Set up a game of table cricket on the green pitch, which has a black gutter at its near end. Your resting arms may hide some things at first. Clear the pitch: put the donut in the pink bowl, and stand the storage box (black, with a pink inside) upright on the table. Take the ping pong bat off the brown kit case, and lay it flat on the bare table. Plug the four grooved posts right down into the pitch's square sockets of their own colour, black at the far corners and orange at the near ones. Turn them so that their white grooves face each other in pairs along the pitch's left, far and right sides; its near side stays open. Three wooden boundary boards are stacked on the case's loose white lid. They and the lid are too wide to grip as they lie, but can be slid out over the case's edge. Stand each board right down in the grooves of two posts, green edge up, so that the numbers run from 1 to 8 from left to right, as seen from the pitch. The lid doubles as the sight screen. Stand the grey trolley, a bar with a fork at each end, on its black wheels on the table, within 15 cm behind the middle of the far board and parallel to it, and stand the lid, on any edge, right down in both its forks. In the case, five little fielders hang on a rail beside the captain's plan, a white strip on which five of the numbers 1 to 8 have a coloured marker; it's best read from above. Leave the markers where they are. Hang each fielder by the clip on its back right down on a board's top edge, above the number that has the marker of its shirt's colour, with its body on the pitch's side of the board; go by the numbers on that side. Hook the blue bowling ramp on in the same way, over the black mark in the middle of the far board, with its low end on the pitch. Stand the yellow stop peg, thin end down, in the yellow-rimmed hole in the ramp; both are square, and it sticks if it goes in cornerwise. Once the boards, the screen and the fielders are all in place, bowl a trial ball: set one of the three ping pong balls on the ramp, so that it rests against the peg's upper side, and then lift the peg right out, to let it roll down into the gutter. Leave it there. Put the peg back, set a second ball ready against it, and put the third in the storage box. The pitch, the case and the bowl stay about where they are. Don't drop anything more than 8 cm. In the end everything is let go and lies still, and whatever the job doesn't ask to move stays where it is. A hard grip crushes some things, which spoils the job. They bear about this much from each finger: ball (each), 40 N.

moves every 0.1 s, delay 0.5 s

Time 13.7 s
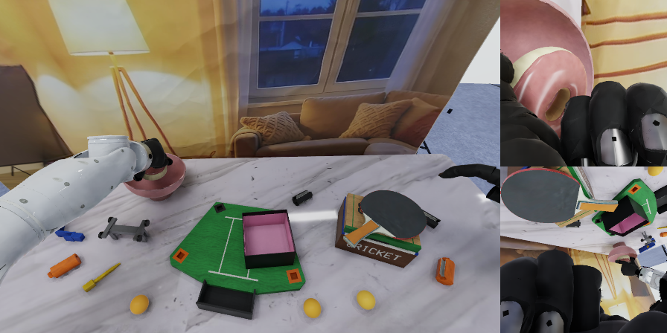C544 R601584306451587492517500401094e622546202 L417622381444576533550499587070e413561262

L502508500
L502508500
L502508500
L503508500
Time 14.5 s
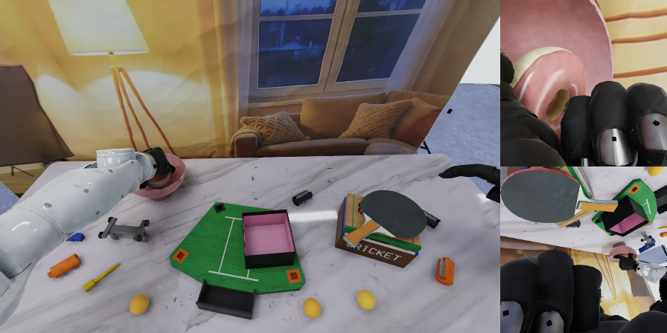C544 R601584306451587492517500401094e622546202 L417631381444576532550500587070e419562264

hold
L503498501
L502498501
hold
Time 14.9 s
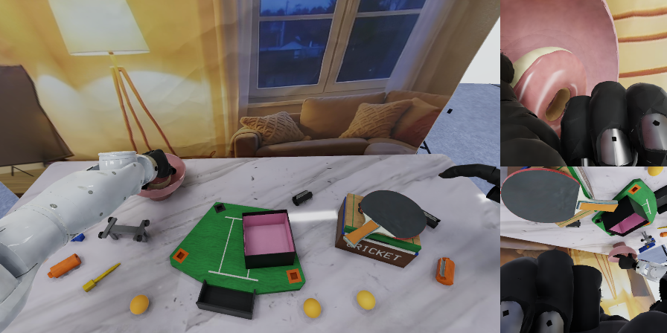C544 R601584306451587492517500401094e622546202 L417632381444577532550500587070e420562264

hold
L499500500500500500520
L500500500500500500520
L500500500500500500517
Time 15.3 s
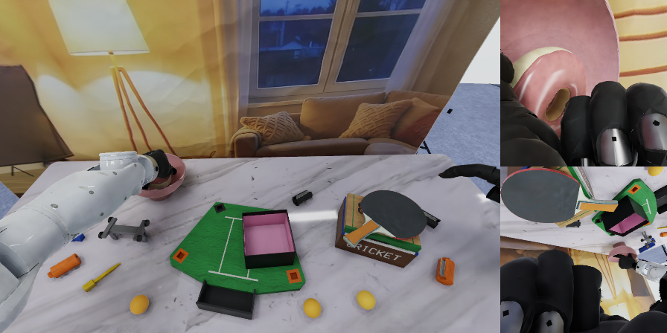C544 R601584306451587492517500401094e622546202 L418632381445577533550500586070e420562264

hold
hold
hold
hold
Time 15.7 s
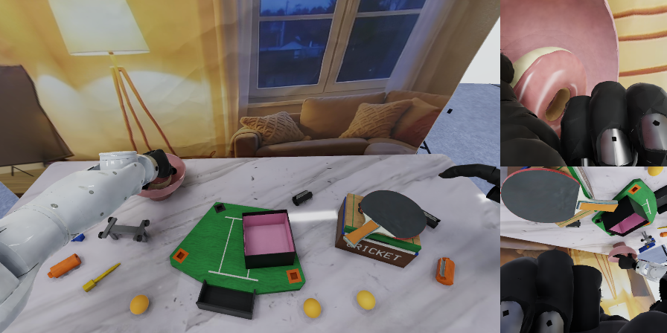C544 R601584306451587492517500401094e622546202 L418632381444577532550500587076e420562264

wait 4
R490509505501496497460 L500488500
R480519511501493495460 L500476500
R473522513501492494477 L499470500
R482512509502495496495 L499481500
R480510510502494498500 L500480501
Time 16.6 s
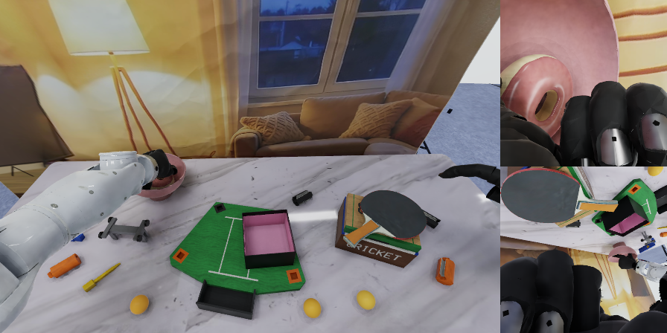C544 R601584306451587492517500401094e621546203 L418632381444577532550500587084e419562264

R477518513502493496500 L499475500
R472521515503492495500 L499468502
R480511510502494498500 L499479501
R480511510502494498500e494508514 L500492501
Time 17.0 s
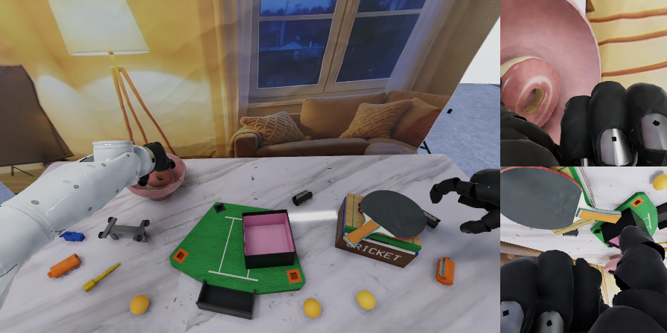C544 R594591310459590489526500403047e620549208 L418623381444576533550500586084e414560263

R478518513502493495500e492510518
R473520512502493495500
R480512510502495497500
R486510507501496499500
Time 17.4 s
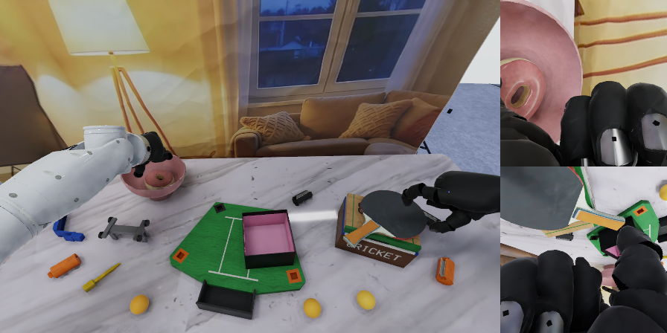C544 R586598314466593488535500406047e617556214 L418613381444576533550500586084e411559262

R490513506500497499500e497502509
R490514504500498499500e499498508
R493512503500498498500
R494509502
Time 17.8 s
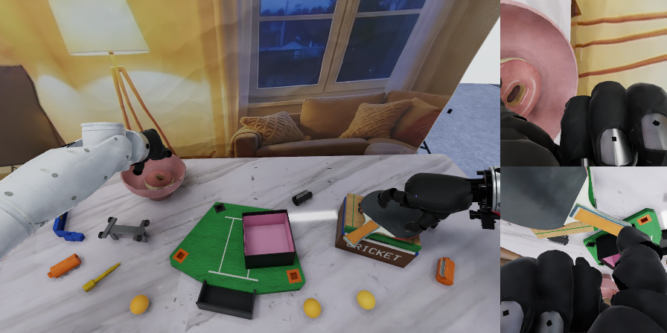C544 R578605318474596488543500410047e614560220 L418613381444576533550500586084e410558262

R493506503501498500500
R494506502e502494505
R495506502500499500500e504491505
R498508501500499498500
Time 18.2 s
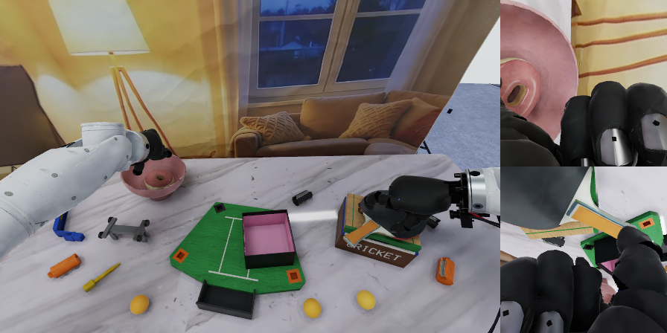C544 R575610320477596487546499411047e612562223 L418613381444576533550500586084e410558262

R497506502500499499500
R496503501
R498501501e502496502
Re502496501
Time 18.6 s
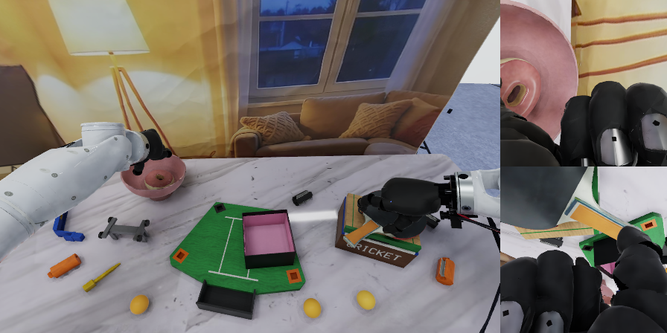C544 R573613321477597487548500412047e612562225 L418613381444576533550500586084e410558262

hold
hold
hold
R499503500
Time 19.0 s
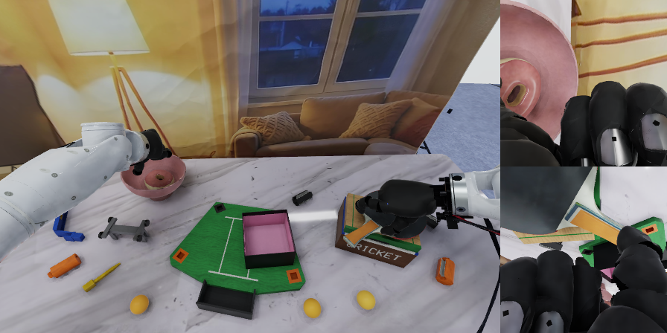C544 R572614321478597487548500412047e612561226 L418613381444576533550500586084e410558262

R499506501
R498508501
R498508500e502495504
R498508500e503492504
R502508500
